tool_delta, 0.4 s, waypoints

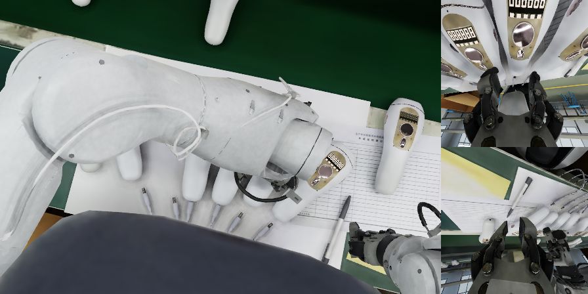R 248 874 -20, -15 97 18, -99 -14 -10, 23. L 78 902 90, -6 99 -9, 88 0 -47, 59. Camera 974, 0 99 16, 100 0 0

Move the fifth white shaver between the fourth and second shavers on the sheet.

R500500500500500500501 L501509501500499502499
